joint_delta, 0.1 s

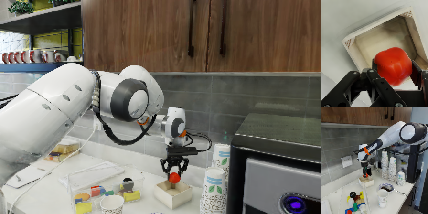R joints -10 47 14 -80 -13 125 -38, 733 8 106, 0 -1 -100, -71 71 -1, 51. Camera -65 -410 559, 84 53 -12, 54 -84 3

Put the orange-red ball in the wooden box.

R500506498495499510502460
